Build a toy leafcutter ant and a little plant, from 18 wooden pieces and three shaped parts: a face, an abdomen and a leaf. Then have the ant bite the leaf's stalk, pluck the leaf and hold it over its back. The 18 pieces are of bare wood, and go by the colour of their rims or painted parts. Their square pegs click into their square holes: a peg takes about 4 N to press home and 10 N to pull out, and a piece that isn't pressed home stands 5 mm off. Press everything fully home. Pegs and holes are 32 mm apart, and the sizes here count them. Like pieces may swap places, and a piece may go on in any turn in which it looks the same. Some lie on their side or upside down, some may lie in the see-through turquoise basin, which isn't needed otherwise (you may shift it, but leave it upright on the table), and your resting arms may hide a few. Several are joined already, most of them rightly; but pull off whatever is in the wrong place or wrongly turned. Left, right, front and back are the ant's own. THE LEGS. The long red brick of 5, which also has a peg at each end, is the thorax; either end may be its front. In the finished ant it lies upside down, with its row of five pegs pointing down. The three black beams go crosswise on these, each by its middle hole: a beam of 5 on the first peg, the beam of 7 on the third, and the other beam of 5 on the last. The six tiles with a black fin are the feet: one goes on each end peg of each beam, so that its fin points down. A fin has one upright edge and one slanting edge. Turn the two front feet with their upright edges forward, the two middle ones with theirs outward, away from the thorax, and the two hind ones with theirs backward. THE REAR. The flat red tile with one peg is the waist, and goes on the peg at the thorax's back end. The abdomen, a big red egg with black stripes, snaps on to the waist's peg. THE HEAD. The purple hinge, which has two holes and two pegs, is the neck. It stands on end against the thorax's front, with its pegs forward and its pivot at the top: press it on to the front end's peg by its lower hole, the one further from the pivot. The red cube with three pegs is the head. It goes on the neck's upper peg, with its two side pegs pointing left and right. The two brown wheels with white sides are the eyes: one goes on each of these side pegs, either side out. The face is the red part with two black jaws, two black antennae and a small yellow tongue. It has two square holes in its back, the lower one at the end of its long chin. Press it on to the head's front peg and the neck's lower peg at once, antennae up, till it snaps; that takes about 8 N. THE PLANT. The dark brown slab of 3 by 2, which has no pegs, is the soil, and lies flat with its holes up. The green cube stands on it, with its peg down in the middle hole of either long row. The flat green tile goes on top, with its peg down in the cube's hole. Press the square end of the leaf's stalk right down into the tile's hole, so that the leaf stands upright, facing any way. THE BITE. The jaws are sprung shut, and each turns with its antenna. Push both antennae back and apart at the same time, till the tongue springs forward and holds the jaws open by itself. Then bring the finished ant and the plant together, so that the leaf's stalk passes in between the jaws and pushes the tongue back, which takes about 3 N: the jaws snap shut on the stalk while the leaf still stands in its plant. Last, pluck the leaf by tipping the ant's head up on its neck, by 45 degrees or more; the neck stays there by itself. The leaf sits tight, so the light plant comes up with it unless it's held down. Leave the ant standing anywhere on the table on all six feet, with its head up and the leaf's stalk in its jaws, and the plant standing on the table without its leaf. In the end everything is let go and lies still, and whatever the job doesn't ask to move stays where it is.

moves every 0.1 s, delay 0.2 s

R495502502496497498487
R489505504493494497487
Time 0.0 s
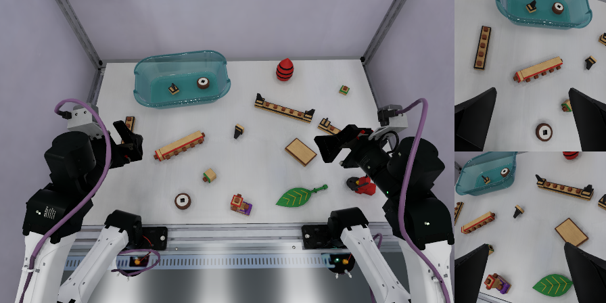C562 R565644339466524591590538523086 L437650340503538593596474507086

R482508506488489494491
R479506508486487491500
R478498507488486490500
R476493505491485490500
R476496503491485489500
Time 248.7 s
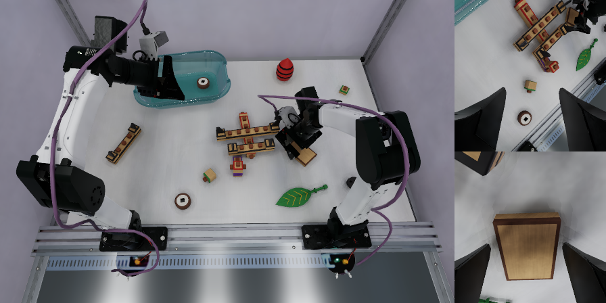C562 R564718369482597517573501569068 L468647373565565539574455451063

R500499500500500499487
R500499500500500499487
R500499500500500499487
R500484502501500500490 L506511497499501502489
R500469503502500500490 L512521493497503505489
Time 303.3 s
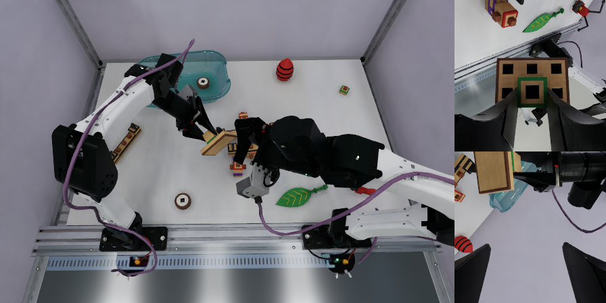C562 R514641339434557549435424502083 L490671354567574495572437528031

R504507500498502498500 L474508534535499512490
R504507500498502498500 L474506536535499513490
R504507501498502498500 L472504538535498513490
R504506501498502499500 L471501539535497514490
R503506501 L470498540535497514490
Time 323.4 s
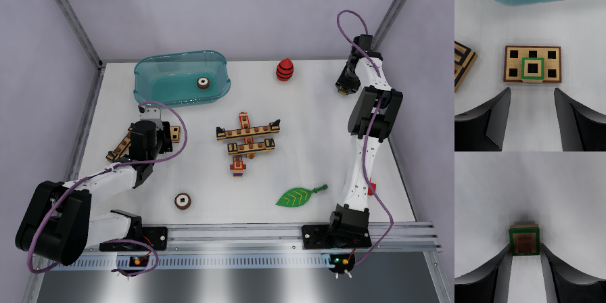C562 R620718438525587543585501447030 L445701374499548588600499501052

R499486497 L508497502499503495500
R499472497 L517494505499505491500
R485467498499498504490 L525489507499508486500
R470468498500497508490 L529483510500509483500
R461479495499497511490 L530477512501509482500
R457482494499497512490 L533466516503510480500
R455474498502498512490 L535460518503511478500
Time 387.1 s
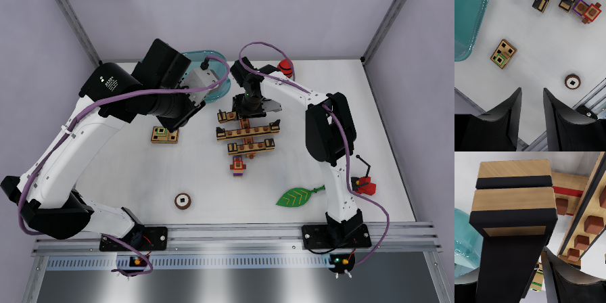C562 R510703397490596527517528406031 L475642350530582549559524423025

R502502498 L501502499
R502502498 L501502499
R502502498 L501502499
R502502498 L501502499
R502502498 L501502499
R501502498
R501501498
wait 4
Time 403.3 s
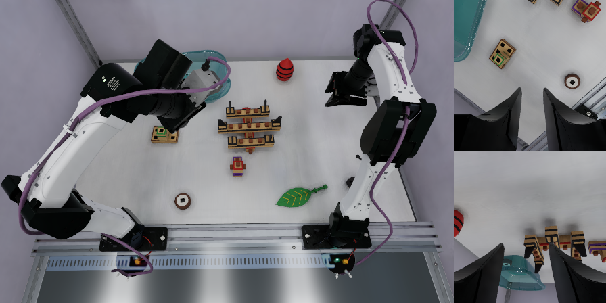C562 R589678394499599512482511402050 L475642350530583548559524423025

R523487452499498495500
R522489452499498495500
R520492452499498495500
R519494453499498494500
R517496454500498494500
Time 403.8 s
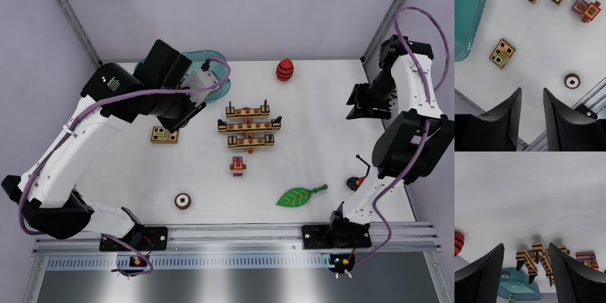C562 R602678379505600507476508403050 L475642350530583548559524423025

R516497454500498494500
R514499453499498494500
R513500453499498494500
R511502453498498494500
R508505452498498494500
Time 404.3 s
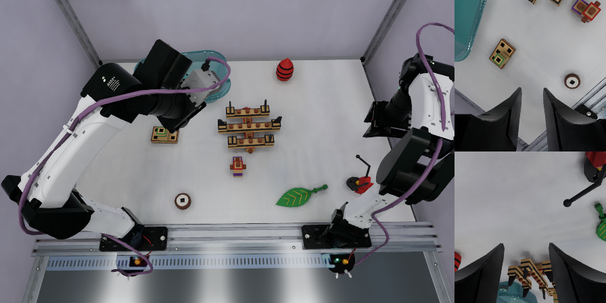C562 R613680361512599504470507405050 L475642350530583548559524423025

R506506452498499494500
R505508452497498494500
R503511454497498495500
R502516456496498495500
R500519459495498496500
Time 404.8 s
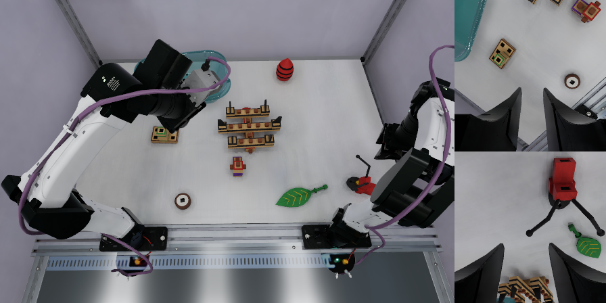C562 R618684346517599499465505406050 L475642350530583548559524423025

R498514470497497497500
R499515482498496497500
R498517490499495498500
R497520492499494499500
R497518493500495500500
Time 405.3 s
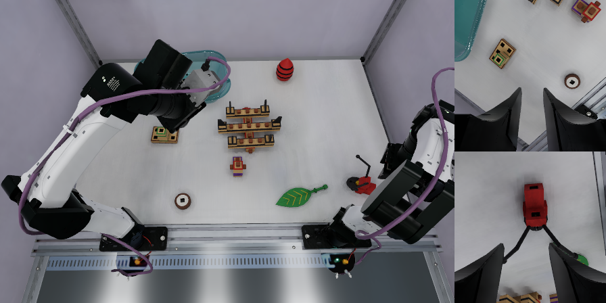C562 R620692335519598493463501407050 L475642350530583548559524423025

R497514495500495499500
R496512496500495499500
R495511496500495500500
R495511495499495500500
R495510495499496501500
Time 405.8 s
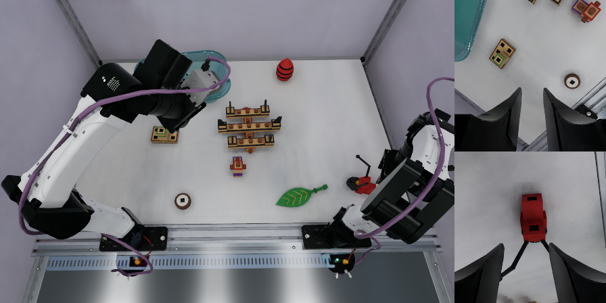C562 R621697334520598494463502407050 L475642350530583548559524423025

R494511495499496501500
R493509495499496501500
R492507495499495501500
R492504495499495501500
R492503495499495501500
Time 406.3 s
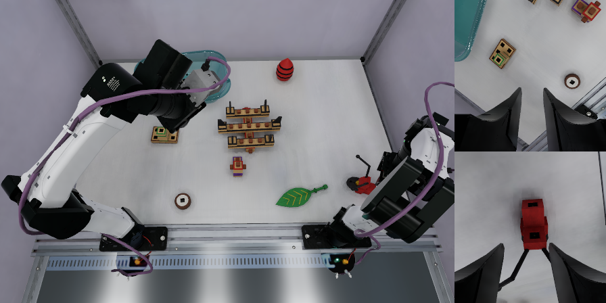C562 R622699334520598494462502407050 L475642350530583548559524423025

R491503495498496501500
R491503495498496502500
R491503494498496502500
R491502495498496502500
R491502495499496501500
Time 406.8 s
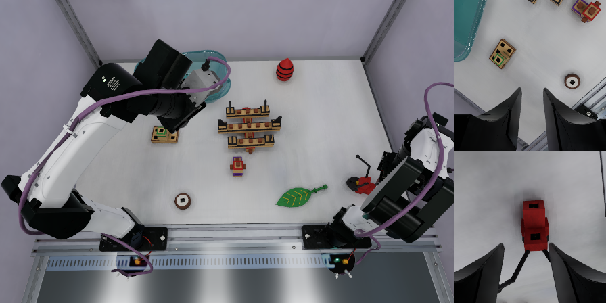C562 R622700334521598494463502407050 L475642350530583548559524423025

R491502495499496501500
R491502495499496501500
R491502495499496501500
R491502494498496501500
R492500495499496501500
R494498497500497500500
R495497498
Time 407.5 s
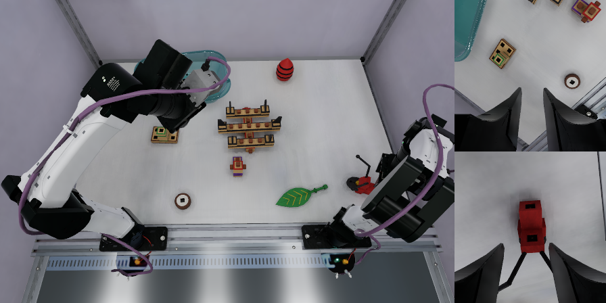C562 R621701333520598493464500407050 L475642350530583548559524423025

R495497498
R496497498
R497511497
R498522496500497500500
R499529496500497500500
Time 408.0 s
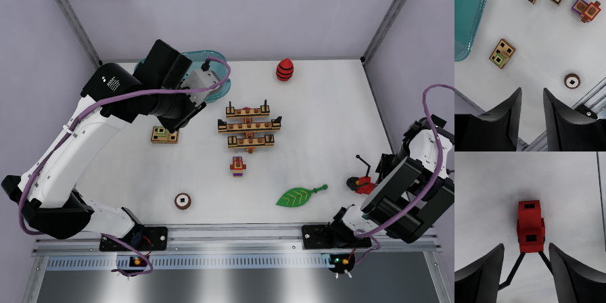C562 R621701333520598493464501407050 L475642350530583548559524423025

R502524499500497500500
R505520502
R505517503
R503516502
R502513501
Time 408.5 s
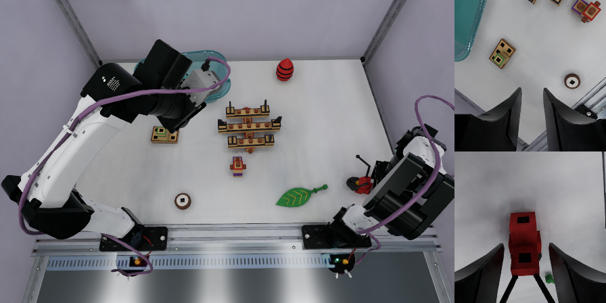C562 R621711332519598492466499406050 L475642350530583548559524423025

R501511501
R501510500
R500510500
R500511499
R500509500
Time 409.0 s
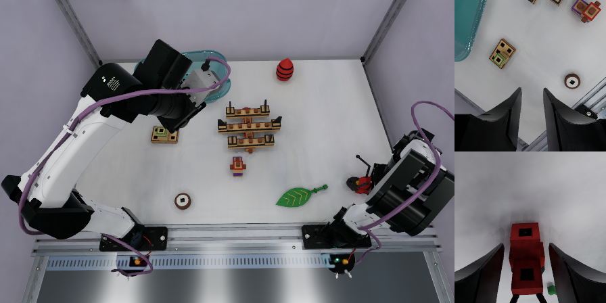C562 R622715332520598493466500406050 L475642350530583548559524423025

R499506500
R499503500
hold
R498501499
R498501499
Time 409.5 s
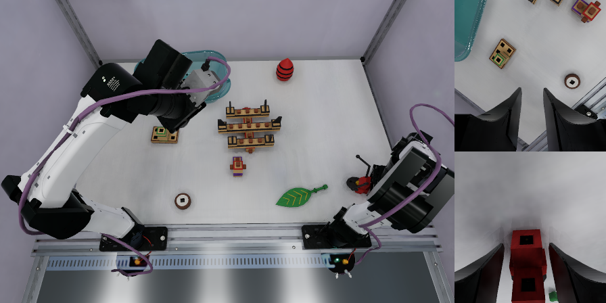C562 R622717332520598493466500406050 L475642350530583548559524423025

R498501499
R498501499
R497501499
R497501499500498501466
R497501499500498501466
R497501499500499501476
R498501499500499501487
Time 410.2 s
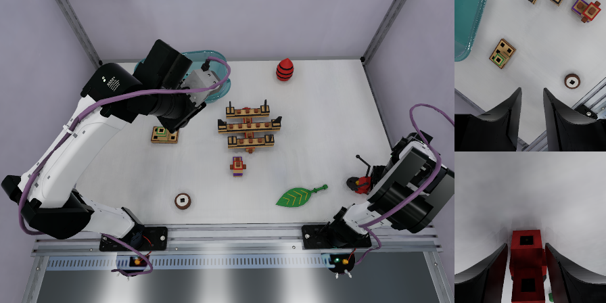C562 R622717332520598493466500406031 L475642350530583548559524423025

R498501499500499501487
R498501499500499501487
R499480501501499499490 L500484501504500497539
R501458503503499498490 L501468501507500495539
R501444517507496496490 L505456504511496490528
R503435533512494494490 L508451506513493486500
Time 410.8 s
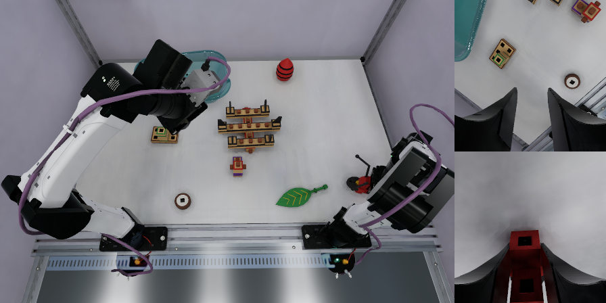C562 R622713332521598494467501406031 L475638350532580551559525423063

R498451543513491495490 L509470506509491488500
R490469546513490498490 L508483506506490489500
R487481546513491499490 L506487506506490489500
R487486550515492500490 L506488506506490488500
R489486557518492499490 L506491505505490488500
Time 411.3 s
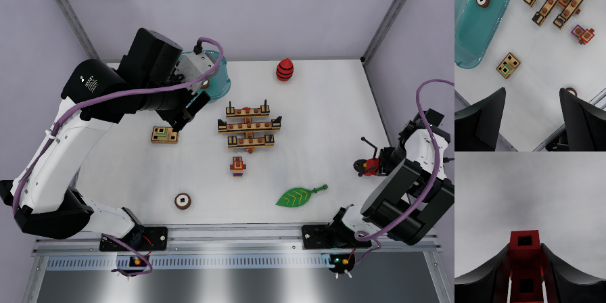C562 R621700344527596508479514403031 L478630351537571560567524430064

R491486560519492498490 L507492506504491489500
R487486561520492499490 L512496509504489488500
R485487562521492499490 L516500512504487486500
R483487560521492500490 L518502512503486485500
R480486560522492500490 L518501513503486483500
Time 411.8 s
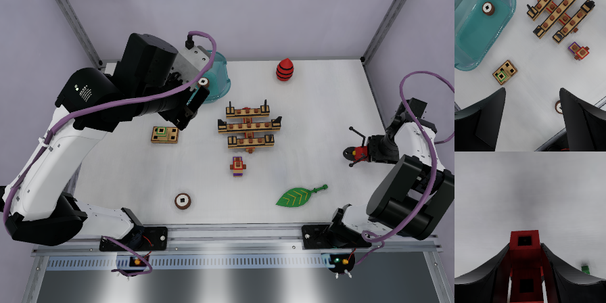C562 R616700358526594522489526404031 L480629351539565565575519436064

R477485558522491501490 L518498514504485481500
R475484556521491502490 L517497513504485481500
R470485553521491503490 L518496512504485480500
R467485551520490504490 L518496511504486479500
R465484549520490504490 L517497511504486480500
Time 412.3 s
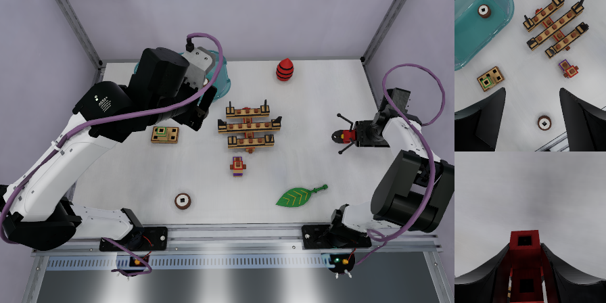C562 R609698374523588543501543410031 L485633354539558572585508448064

R462483546520490505490 L516497510504486480500
R460482544520490505490 L516495510504486479500
R459481541520489506490 L515496510503487479500
R457479540520489506490 L514496509503487479500
R455477538520488507490 L513496508503487478500
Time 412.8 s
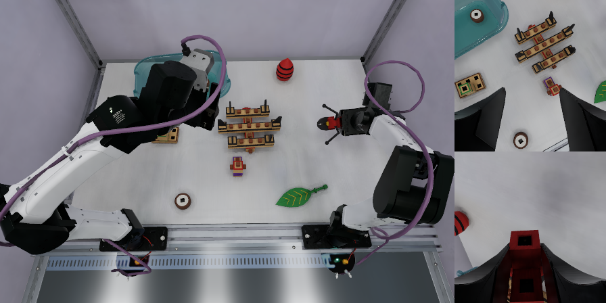C562 R596695387514579559511558419031 L491636355539550577591492459064

R454476536519488507490 L513496507503488478500
R451475533519488508490 L512496506503488478500
R450474530519488508490 L511495506503488478500
R449474528519488509490 L511495506502488478500
R448472525519487509490 L510496505502488478500
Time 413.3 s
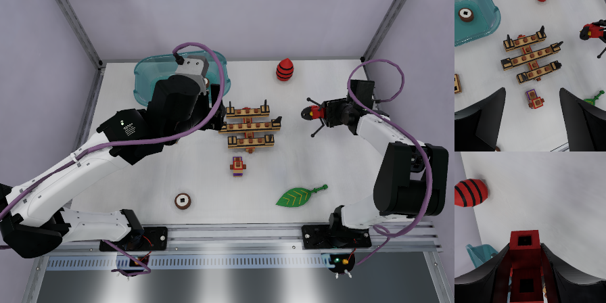C562 R582692397502569572519570432031 L495639356539541582592474469064

R447471522519487510490 L509496505502489477500
R447470520518486510490 L508496504502489478500
R445468516518486511490 L507496503501489477500
R444467514518486511490 L507494503501490477500
R444466511518485511490 L506496502501490477500
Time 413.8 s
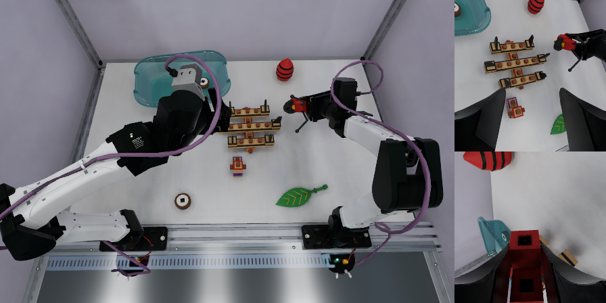C562 R565687402487558580522581445031 L498641356538533586587456478064

R443466507518485511490 L504497502501490477500
R444465504517485512490 L504497501501491477500
R444465501517485512490 L503497501501491478500
R444465497517484513490 L502496501501491477500
R444465494517484513490 L501496500501491477500
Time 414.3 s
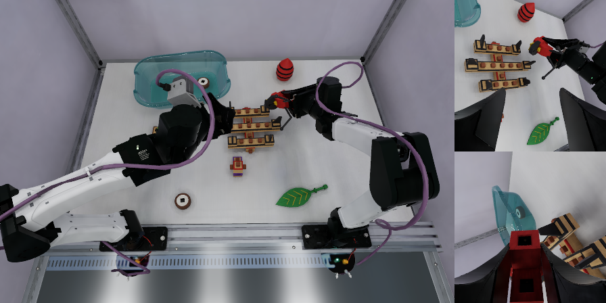C562 R548682403470545584523589460031 L500644355537525590577438485064

R445466492516484513490 L500497500500491477500
R445465489516484513490 L499497499500492477500
R445465486516483514490 L498497499500492477500
R447466483515483514490 L498498499500493478500
R448469480515483514490 L497498498500493477500
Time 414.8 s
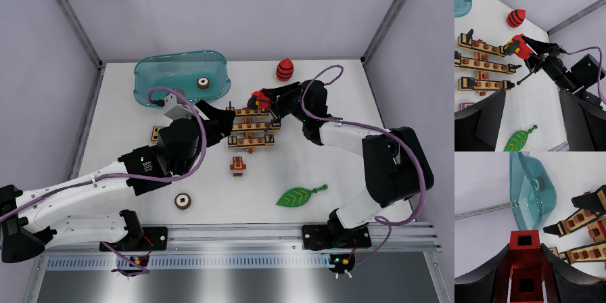C562 R530677400453532583519595475031 L500646354535517592562422490064

R448470476515482514490 L496499498499493477500
R451471475515483514490 L495499497499493478500
R453471471515482514490 L494499497499493477500
R454470468515482515490 L493500497499493477500
R457470466515483515490 L492501497499494478500
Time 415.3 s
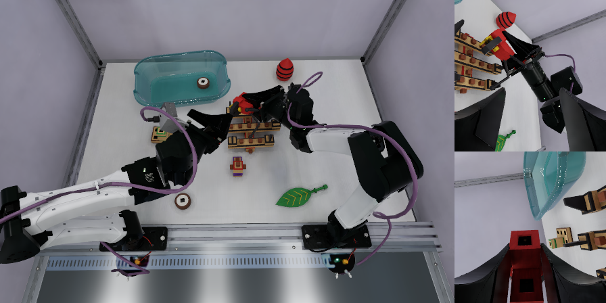C562 R513675392436517575513598488031 L499648352532509594542409495064

R468471474512486513490 L490502496498494476500
R480472482510490511490 L488503495498494473500
R489473490508494509490 L489516495497494473500
R492476492507495507490 L492529496497494474500
R493480492506495506490 L495525499497495480500
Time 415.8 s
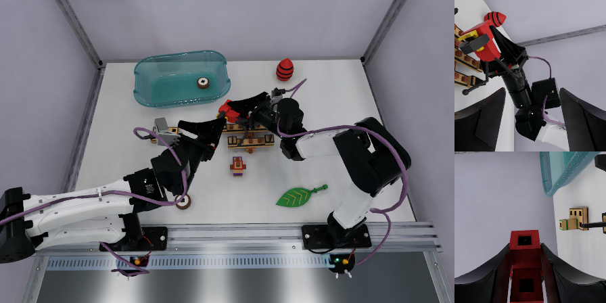C562 R505672386428508569506600495031 L496651350529504595520402498064

R494482493505496506490 L497527501499496484500
R493482493505495506490 L496522503500496487500
R493483492505495506490 L496525503501497489500
R494484493504495505490 L498519510500498492500
R493484492504495505490 L500506515501498492500
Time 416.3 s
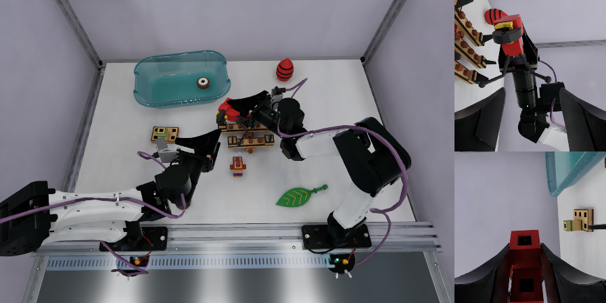C562 R505671386428506569505600497031 L495667349526503596506400501064

R493484492504495505490 L502497518501499493500
R493484492504495505490 L504497516501500495500
R493484492504495505490 L506498513501502497500
R493484492504495505490 L508497511501502497500
R493484492504495505490 L508495511501502497500
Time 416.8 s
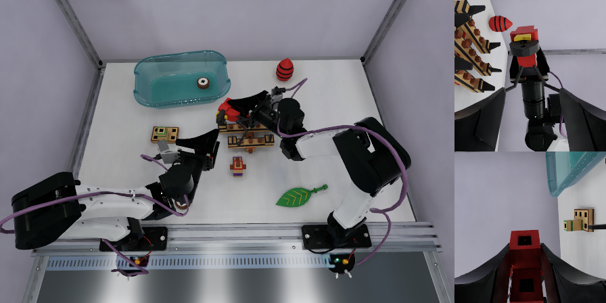C562 R505671386428506569505600497031 L494669355523502597503400501064

R494485493504496505490 L509494511501502496500
R496488496503498504490 L509492511501502496500
R498491497502499502490 L509491510502502496500
R498495498 L508490507502502496500
R498496498 L507490505502501496500
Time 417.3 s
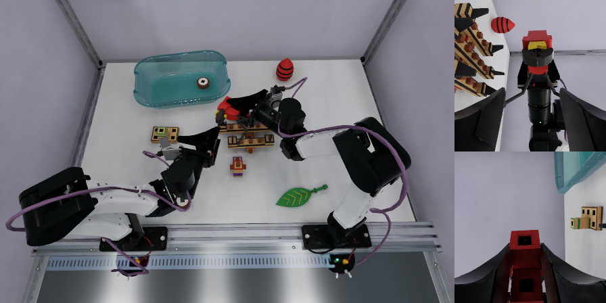C562 R504668385426501567501600499031 L495671358524502597503400502064

R498496498 L506490504501501496500
R498496498 L506490504501501497500
R498496498 L506491504501501497500
R498496498 L506491504
R499496498 L505492504
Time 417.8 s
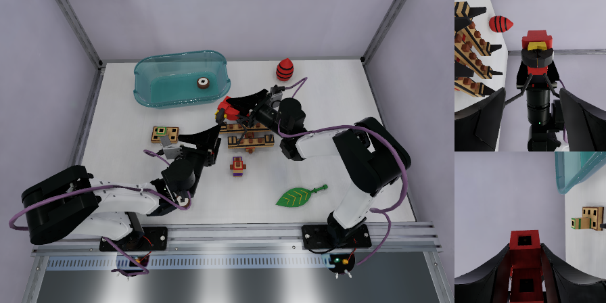C562 R504668385426501567501600499031 L495670358524502597502400501064

R499496499 L505492504
R500496499 L505492504
R500496499 L505492504
R500496499 L505492504
R500496499 L504493503
R500497499 L503495502
R500496499 L501498501
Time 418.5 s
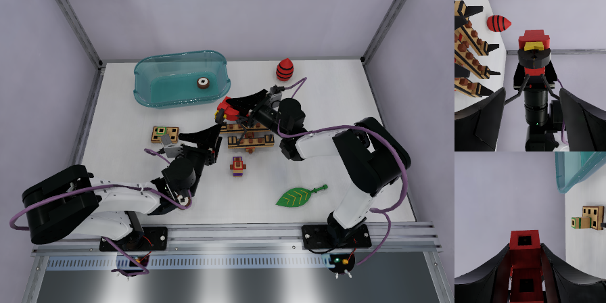C562 R504668385426501567501600499031 L496669359525501597501400501064

R500496499
R500497499
R500497499
R500496499
R500497499
R500497499
R500497499
R500497499
R500497499
R500497499
R500497499
R500497499 L504500512
R500497500 L507499522501501500500
R500497500 L509499528
R500497500 L509498521501503499500
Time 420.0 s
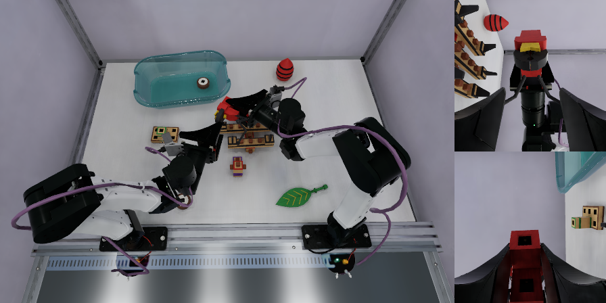C562 R504668385426501567501600500031 L497669362524501597500400501064

R500498500 L509496515502504498500
R500498500 L509496511502504498500
L507497511502503499500
L506497509
L505496508
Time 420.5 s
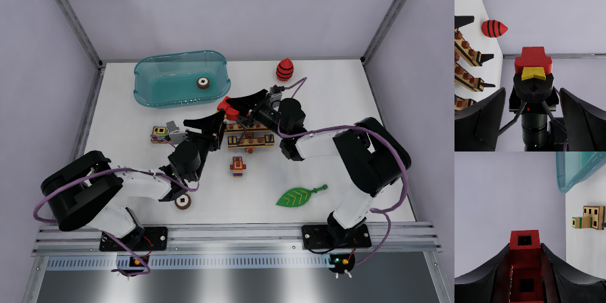C562 R504668384426501567501600500031 L499669371525500597500400500064

L505496507
L504497507
L504498507
L503499505
L502500502
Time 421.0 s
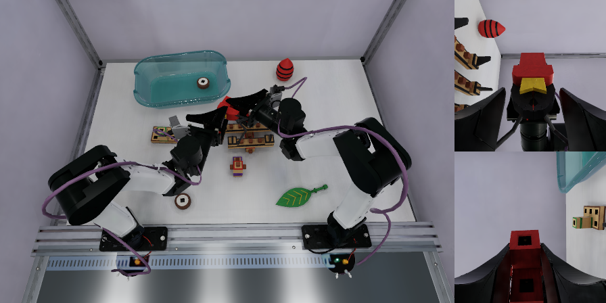C562 R504668384426501567501600500031 L500668374526499597499400499064

hold
hold
hold
L500499500501500500466
L500499500501500500466
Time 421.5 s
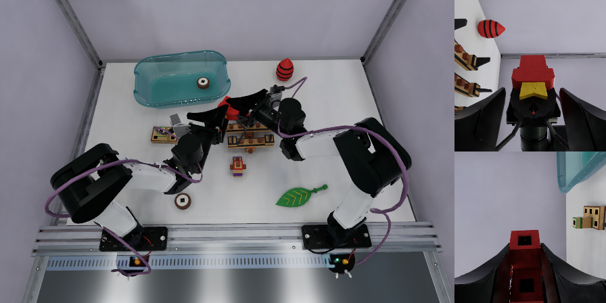C562 R504668384426501567501600500031 L501668375526499596499400499064

L500500500500500500475
L500500500500500500486
L500500500500500500486
L500500500500500500486
R500500500500500500521
R500500500500500500521
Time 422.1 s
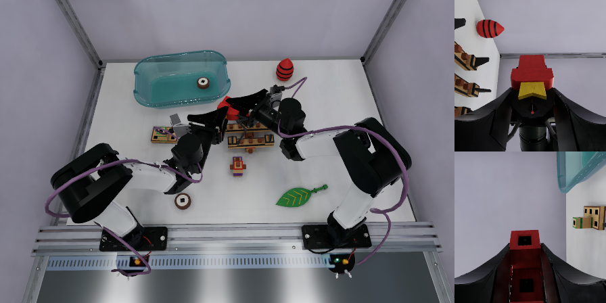C562 R504668384426501567501600500031 L501668375526499596498400499045

R500500500500500500518
hold
hold
hold
hold
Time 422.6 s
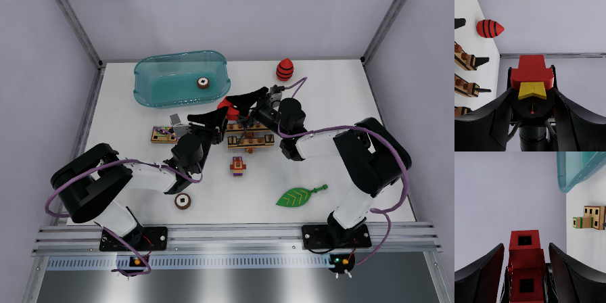C562 R504668384426501567501600500051 L501668375527499596498400499045

L487498507
L475496515
L463495519
L459493516
L463496509500504501490
L471491502500505501490
L479485498500505502490
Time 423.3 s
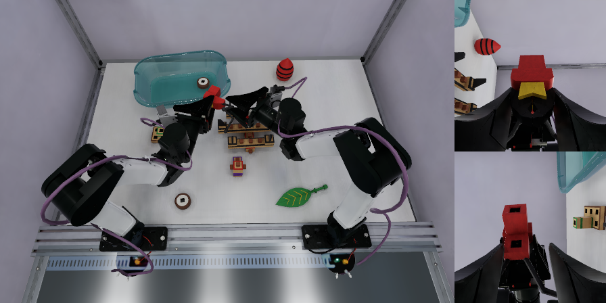C562 R504668384426501567501600500051 L487663384522495597497400496045

R510496490501500501500 L485478495500505501490
R521493480502500501500 L487473496501504500490
R525492476503500501500 L490478499500503500490
R529493474503500501500 L488475505499499500490
R532498478 L484472508498496500490
